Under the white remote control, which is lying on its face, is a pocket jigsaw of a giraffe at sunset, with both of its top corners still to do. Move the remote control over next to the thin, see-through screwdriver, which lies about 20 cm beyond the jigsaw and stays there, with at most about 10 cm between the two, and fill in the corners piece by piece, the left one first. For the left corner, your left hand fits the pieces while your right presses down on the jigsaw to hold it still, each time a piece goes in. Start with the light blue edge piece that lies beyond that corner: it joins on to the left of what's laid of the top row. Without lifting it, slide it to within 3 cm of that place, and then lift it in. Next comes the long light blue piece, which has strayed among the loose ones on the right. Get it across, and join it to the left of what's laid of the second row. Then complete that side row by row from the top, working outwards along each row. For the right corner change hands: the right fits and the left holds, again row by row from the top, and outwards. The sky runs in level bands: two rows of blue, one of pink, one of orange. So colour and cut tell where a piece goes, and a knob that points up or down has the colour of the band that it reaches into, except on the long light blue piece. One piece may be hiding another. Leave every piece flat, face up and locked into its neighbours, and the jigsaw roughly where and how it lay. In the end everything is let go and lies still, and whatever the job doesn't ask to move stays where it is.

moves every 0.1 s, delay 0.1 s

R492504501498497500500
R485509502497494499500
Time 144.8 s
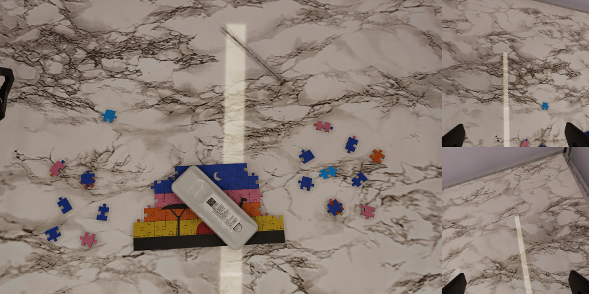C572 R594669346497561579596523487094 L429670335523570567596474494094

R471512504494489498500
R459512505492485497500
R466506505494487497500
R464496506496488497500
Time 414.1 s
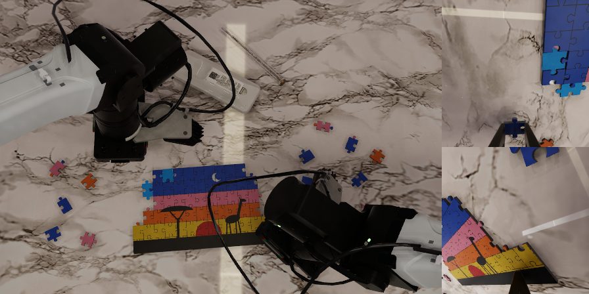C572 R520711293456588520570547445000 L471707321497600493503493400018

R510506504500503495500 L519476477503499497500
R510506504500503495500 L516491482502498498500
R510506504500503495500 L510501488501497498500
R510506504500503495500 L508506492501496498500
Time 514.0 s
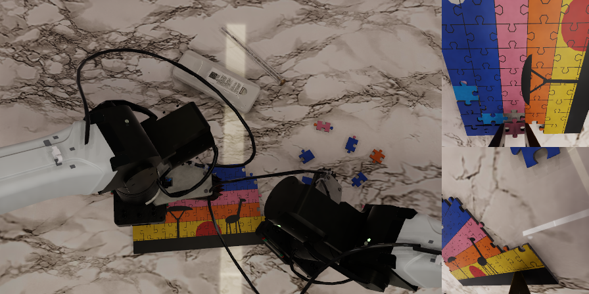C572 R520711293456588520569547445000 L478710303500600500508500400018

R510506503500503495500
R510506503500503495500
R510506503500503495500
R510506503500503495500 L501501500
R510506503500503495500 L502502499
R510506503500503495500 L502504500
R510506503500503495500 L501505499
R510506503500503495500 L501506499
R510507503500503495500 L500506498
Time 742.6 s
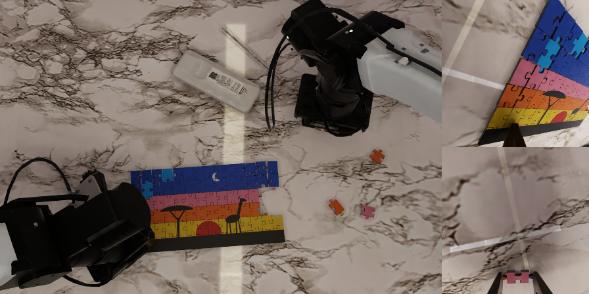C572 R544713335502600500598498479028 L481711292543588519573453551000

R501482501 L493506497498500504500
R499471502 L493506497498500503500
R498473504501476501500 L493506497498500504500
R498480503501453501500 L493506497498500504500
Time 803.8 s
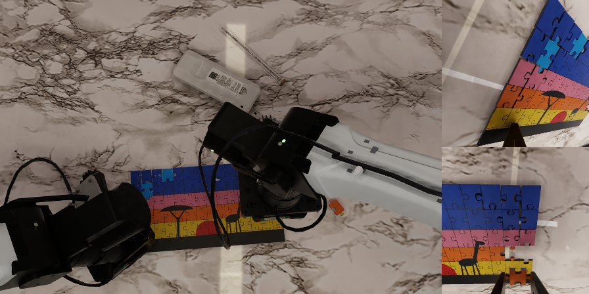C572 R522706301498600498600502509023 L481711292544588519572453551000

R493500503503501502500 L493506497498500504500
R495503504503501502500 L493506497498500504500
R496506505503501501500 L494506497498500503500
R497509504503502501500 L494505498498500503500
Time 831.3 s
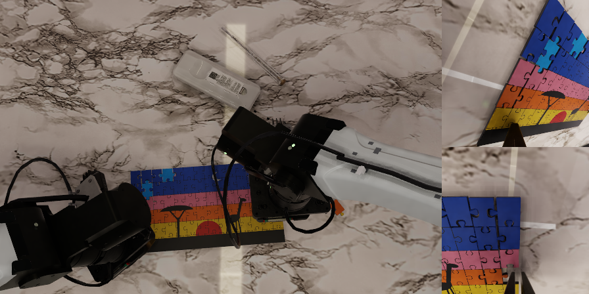C572 R526713302500600499600500509012 L481711292544588519572453551000

L494505497498500503500
L495505497498500503500
L494505498498500503500
L494505498498500503500
L494505498498500503500
L494505497498500503500
L494505498498500503500
L495505498498500503500
L494505498498500503500
L494505497498500503500
L495505497498500503500
L494505498498500503500
L494505498498500503500
L494505498498500503500
L494505497498500503500
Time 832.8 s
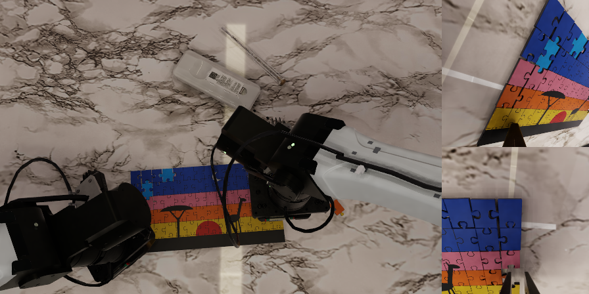C572 R526713302500600499600501509012 L481711292544588519572453551000

L494505497498500503500
L494505497498500503500
R500499500501500500495 L494505498498500503500
R500499500501500500495 L494505498498500503500
R500498500 L494505498498500503500
R500497500 L494505497498500503500
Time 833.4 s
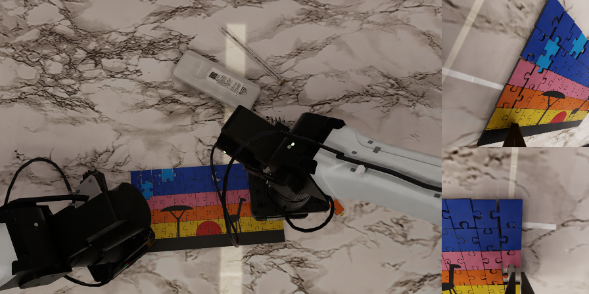C572 R526712303500600499600501509005 L481711292544588519572453551000

R500492500 L494505498498500503500
R500487500 L494505498498500503500
R501477500 L494505498498500503500
R502469499 L494505497498500503500
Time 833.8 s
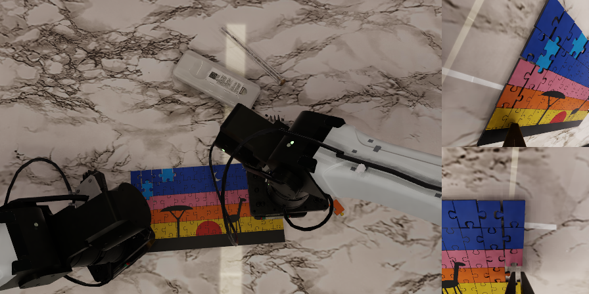C572 R525711303499600500600501509005 L481711292544588519572453551000

R511467497500496500505 L494505497498500503500
R520468495501493501505 L494505498498500503500
R534476490501488502509 L494505498498500503500
R545486486500484501505 L494505497498500503500
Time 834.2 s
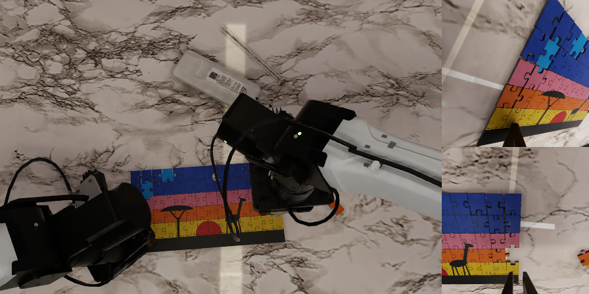C572 R527702304497600501599503512011 L481711292544588519572453551000

R544497484499484499500 L494505498498500503500
R539501489498482500505 L494505497498500503500
R534502493499480501505 L494505498498500503500
R527502494499483501500 L494505498498500503500
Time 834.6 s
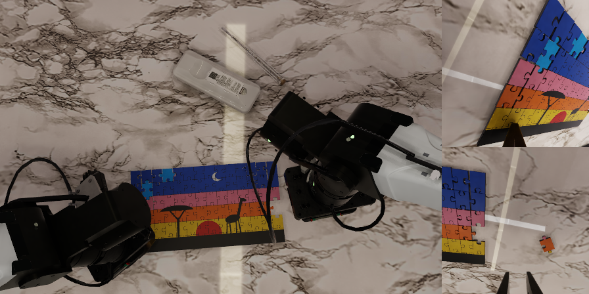C572 R540701301499600499597501525019 L481711292544588519572453551000

R519508498499483502506 L494505498498500503500
R510513501500482503506 L494505497498500503500
R511519501499483503500 L494505497498500503500
R508516500499487502500 L494505498498500503500
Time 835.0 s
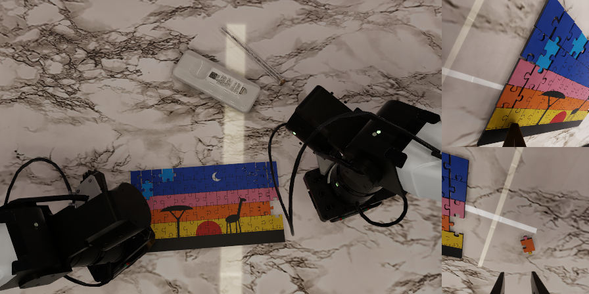C572 R545703302498600499592503538024 L481711292544588519572453551000

R505515499499487502500 L494505497498500503500
R504514498499488502500 L494505498498500503500
R505517497498488501500 L494505498498500503500
R507519496498488501500 L494505497498500503500
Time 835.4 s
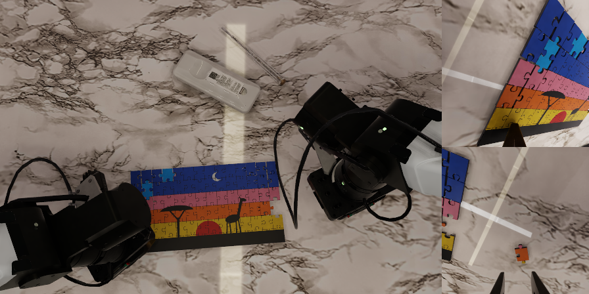C572 R545705303496600499588504547024 L481711292544588519572453551000

R506517495498490501500 L494505497498500503500
R505517494498489501500 L494505498498500503500
R504516494498488501500 L494505497498500503500
R504515494498490501500 L494505497498500503500
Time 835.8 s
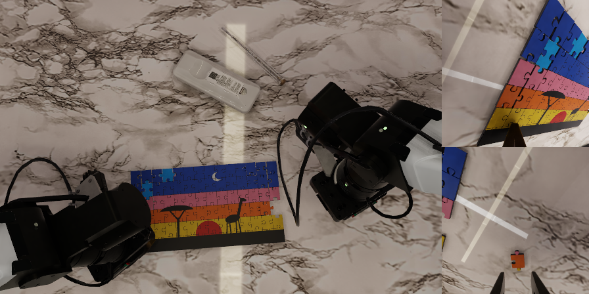C572 R546707304495600499584505555024 L481711292544588519572453551000

R504513493498493500500 L494505497498500503500
R504510493498495500500 L494505498498500503500
R504509493498497500500 L494505498498500503500
R504509493498498500500 L494505497498500503500
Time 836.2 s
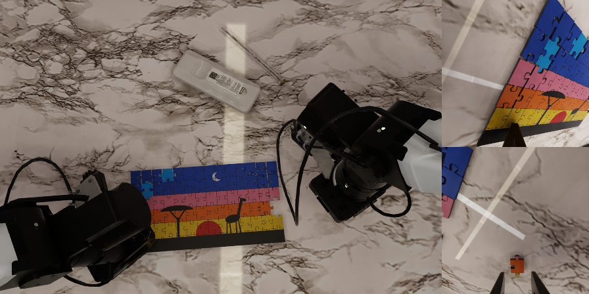C572 R546708304495600498581505559024 L481711292544588519572453551000

R504509493 L494505497498500503500
R504507493 L494505497498500503500
R502504496 L494505498498500503500
R500502498 L494505498498500503500
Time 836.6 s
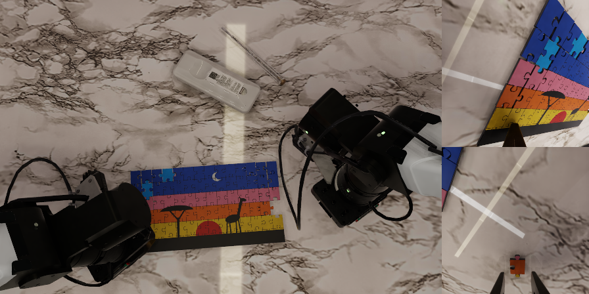C572 R547710302495600496580506559024 L481711292544588519572453551000

L494505497498500503500
L495505497498500503500
L494505497498500503500
L494505498498500503500
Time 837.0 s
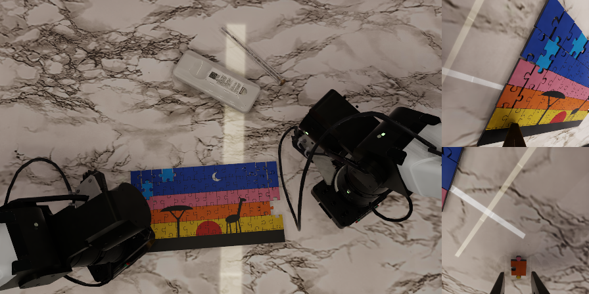C572 R547710302495600496580506560024 L481711292544588519572453551000

L494505498498500503500
R501502500 L494505497498500503500
R501504500 L494505497498500503500
R501506500 L494505498498500503500
R500507501 L494505497498500503500
R500507501 L494505498498500503500
R499505501 L494505497498500503500
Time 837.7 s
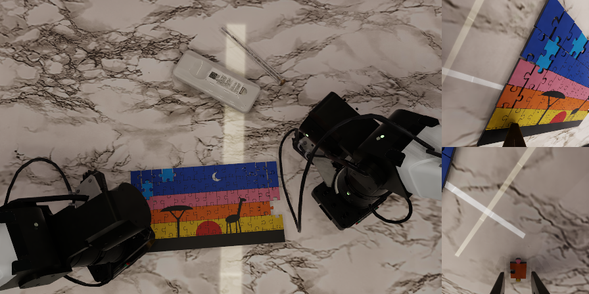C572 R547712302495600496580506560024 L481711292544588519572453551000

R500503501 L494505498498500503500
R499502501 L494505498498500503500
R500501501 L494505497498500503500
L494505497498500503500
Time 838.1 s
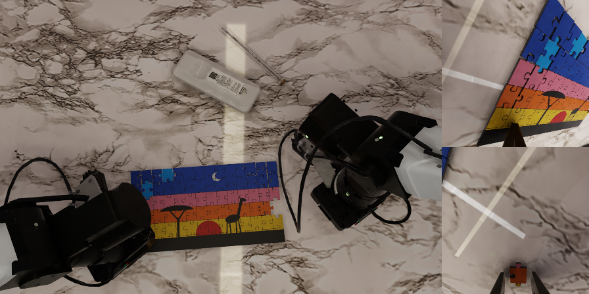C572 R547713302495600496580506560024 L481711292544588519572453551000

L494505498498500503500
L494505497498500503500
L494505498498500503500
L494505498498500503500
L494505497498500503500
L494505497498500503500
L494505498498500503500
L494505498498500503500
L494505497498500503500
R500500500500500500495 L494505497498500503500
R500498500500500500495 L494505497498500503500
R500499499500500500495 L494505497498500503500
R499498499500500500495 L494505498498500503500
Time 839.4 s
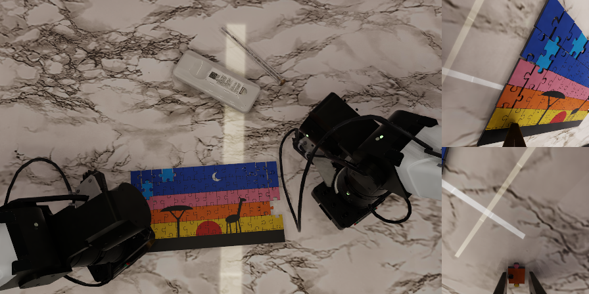C572 R547713302495600497580506559020 L481711292544588519572453551000

R499496499500500500495 L494505498498500503500
R499493498500500500495 L494505497498500503500
R498493498499499501495 L494505497498500503500
R498493498499499501495 L494505498498500503500
